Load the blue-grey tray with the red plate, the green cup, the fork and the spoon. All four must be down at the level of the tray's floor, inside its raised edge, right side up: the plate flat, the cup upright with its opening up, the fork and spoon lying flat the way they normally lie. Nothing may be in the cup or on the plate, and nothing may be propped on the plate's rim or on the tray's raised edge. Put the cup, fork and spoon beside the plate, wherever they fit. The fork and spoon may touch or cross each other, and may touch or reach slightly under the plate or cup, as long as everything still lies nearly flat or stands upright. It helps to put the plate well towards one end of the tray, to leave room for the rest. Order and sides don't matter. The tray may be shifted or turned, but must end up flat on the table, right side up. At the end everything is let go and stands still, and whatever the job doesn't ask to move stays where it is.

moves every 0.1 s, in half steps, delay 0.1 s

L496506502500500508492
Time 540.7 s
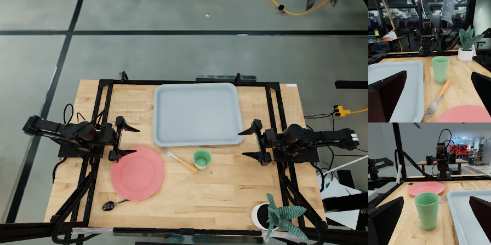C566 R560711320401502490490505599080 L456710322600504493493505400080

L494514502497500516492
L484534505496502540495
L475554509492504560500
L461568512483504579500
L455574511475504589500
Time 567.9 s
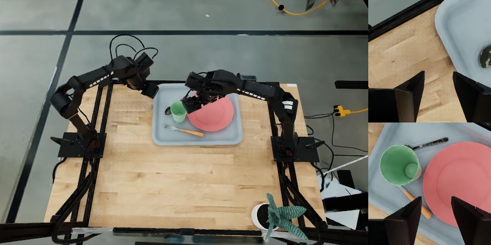C566 R519715368479596521586507551035 L452728392510598518588500453034

hold
hold
hold
hold
hold
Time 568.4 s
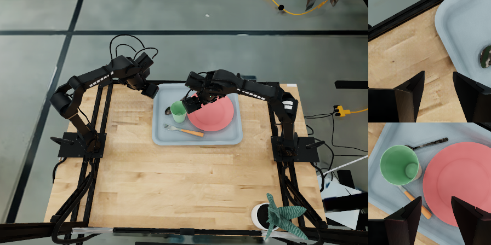C566 R519715368479596521586507551035 L452728392510598518588500453034

hold
hold
hold
hold
hold
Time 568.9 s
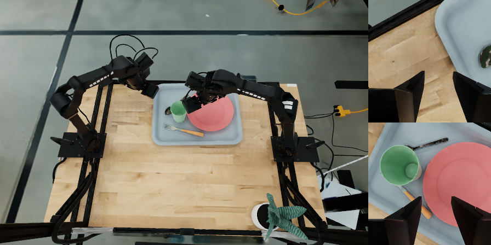C566 R519714368479596521586507551035 L452728392510598518588500453034

done
